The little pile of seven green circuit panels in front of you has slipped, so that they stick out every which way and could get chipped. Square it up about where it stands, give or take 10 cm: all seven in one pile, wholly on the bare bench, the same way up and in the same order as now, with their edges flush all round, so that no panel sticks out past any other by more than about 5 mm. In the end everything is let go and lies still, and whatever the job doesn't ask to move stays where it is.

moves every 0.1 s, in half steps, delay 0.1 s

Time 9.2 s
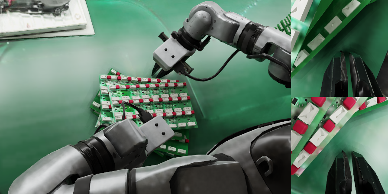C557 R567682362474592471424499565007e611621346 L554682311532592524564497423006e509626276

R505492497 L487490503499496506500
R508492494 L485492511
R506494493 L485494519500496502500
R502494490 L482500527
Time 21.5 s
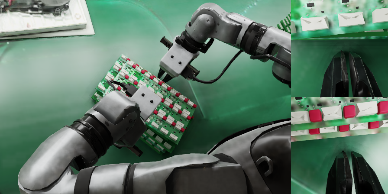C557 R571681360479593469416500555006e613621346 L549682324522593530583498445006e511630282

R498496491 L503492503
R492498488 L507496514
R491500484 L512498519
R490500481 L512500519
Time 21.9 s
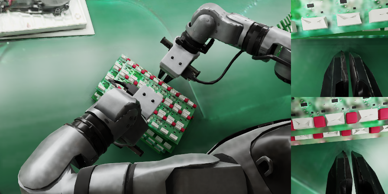C557 R570681358480593469416500555006e614621346 L549681325522593530583498444006e511630283

R490500481 L511502517
R494500488 L508502510
R496498489 L506500508
R495498487 L506498508e498492516
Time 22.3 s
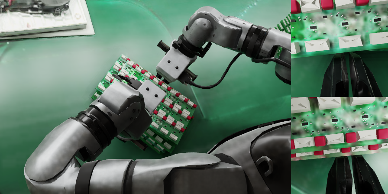C557 R569681356480593468416500555006e615621346 L551682327522593530583498445006e513631286

R495498487 L506496508e498490516
R494498488 L506498508
R493498486 L507498506
R491498484 L506496510
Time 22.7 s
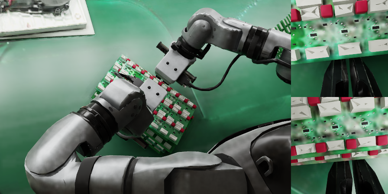C557 R568681354480593469417501555006e615621346 L551681328522593530583498444006e512630288

R493500486 L508494510
R497500493 L505496505
R499502496 L503498503
R499502496 L503496503
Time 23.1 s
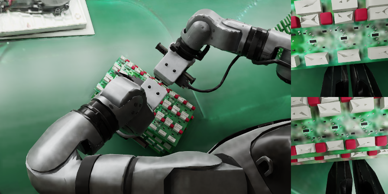C557 R567680354480593469417501556006e615621346 L551681328521593529583498444006e513630288

R500502498 L502498500
R502504500 L502500500
R501504496 L501502504
R498502491 L505500507
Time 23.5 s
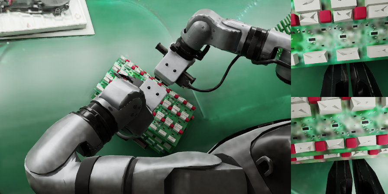C557 R568681354480593469417500555006e615621346 L551681328522593530583498445006e512630288

R496500491 L505500507
R494498490 L506498510
R492498488 L508496512
R491496486 L509494514
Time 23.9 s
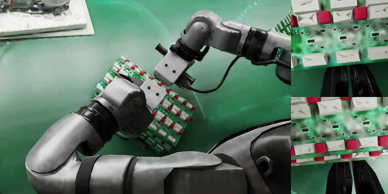C557 R568681354480593469417501556006e615621346 L551682328522593529583498444006e513630288

R491494484 L511492517e500492516
R491496484497496503500 L511492517e499492514
R489496485497496505500 L511492515505498495500
R489496485495496505500 L511492515505498495500
